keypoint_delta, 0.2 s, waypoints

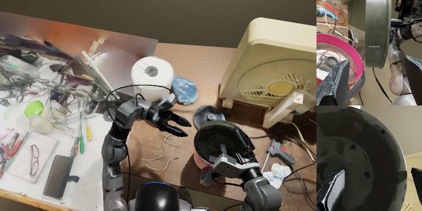R 199 571 170, -24 29 93, 36 -86 36, 67. L 87 622 211, 90 4 -42, -33 -56 -76, 54. Camera 937, 0 90 43, 100 0 0

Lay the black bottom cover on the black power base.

R500500500506485506494514494 L517498490501508502499499498
